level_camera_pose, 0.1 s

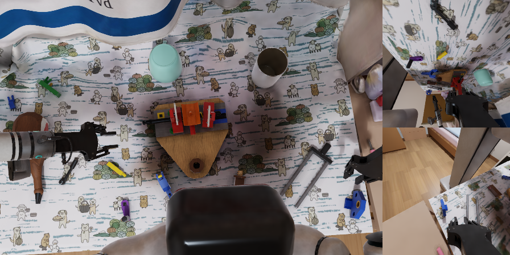R 408 879 56, -24 92 -32, -90 -8 43, 27. L -193 816 136, 78 61 16, -17 -4 99, 26. Camera 964, 0 98 20, 100 0 0
R602720264476592468410492543027 L452704284578561516483496599026

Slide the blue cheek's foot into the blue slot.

R611723259491592463403500523026 L452704284578560516483495599026
